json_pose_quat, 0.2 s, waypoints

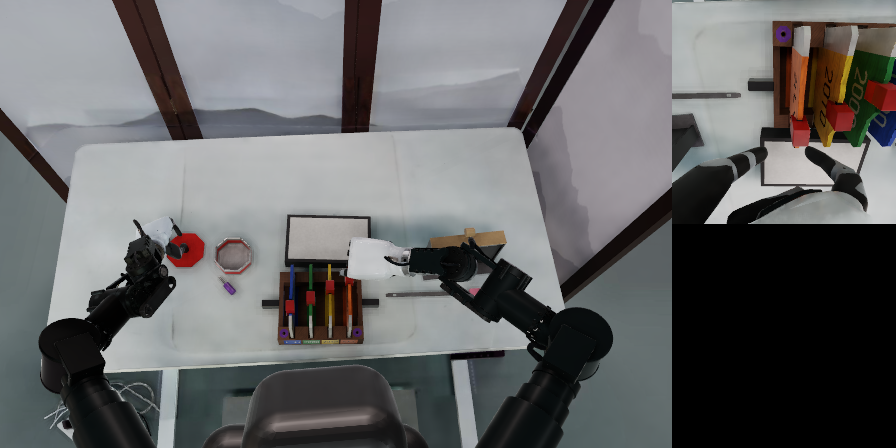R 411 -85 170, 9 4 -100, -3 100 4, 32, tips -31 129 184, -36 176 193, -34 130 137, -57 132 135, -75 133 133. L 538 325 55, 13 -46 -88, 97 26 0, 31, tips 49 126 183, 55 173 190, 48 129 136, 70 131 131, 89 132 128. Camera 1 -12 1275, 43 -2 -90, -1 -100 2
{"right": {"position": [0.411, -0.085, 0.170], "rotation": [0.045, -0.012, 0.999, 0.019], "gripper": 0.032, "thumb": [-0.031, 0.129, 0.184], "index": [-0.036, 0.176, 0.193], "middle": [-0.034, 0.130, 0.137], "ring": [-0.057, 0.132, 0.135], "little": [-0.075, 0.133, 0.133]}, "left": {"position": [0.538, 0.325, 0.055], "rotation": [0.195, 0.590, 0.770, -0.148], "gripper": 0.031, "thumb": [0.049, 0.126, 0.183], "index": [0.055, 0.173, 0.190], "middle": [0.048, 0.129, 0.136], "ring": [0.070, 0.131, 0.131], "little": [0.089, 0.132, 0.128]}}

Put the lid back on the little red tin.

{"right": {"position": [0.412, -0.085, 0.171], "rotation": [0.045, -0.007, 0.999, 0.015], "gripper": 0.038}, "left": {"position": [0.537, 0.325, 0.040], "rotation": [0.191, 0.589, 0.771, -0.150], "gripper": 0.036, "thumb": [0.048, 0.127, 0.182], "index": [0.054, 0.172, 0.190]}}
